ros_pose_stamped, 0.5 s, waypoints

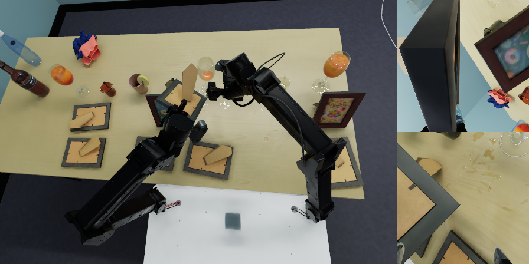R 378 61 218, 21 62 -76, 25 -78 -57, 68. L 296 192 295, 86 12 -49, -47 54 -70, 13. Camera -14 11 943, 33 14 -93, 5 -99 -13
right_pose: {position: {x: 0.3785, y: 0.0615, z: 0.2179}, orientation: {x: -0.934, y: -0.086, z: -0.140, w: 0.317}}
right_gripper: {position: 0.0684}
left_pose: {position: {x: 0.2960, y: 0.1916, z: 0.2954}, orientation: {x: -0.436, y: 0.745, z: -0.195, w: 0.465}}
left_gripper: {position: 0.0131}

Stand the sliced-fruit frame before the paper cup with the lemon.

right_pose: {position: {x: 0.3772, y: 0.0609, z: 0.2211}, orientation: {x: -0.933, y: -0.088, z: -0.140, w: 0.320}}
right_gripper: {position: 0.0687}
left_pose: {position: {x: 0.2678, y: 0.2574, z: 0.3410}, orientation: {x: -0.475, y: 0.744, z: -0.200, w: 0.425}}
left_gripper: {position: 0.0000}
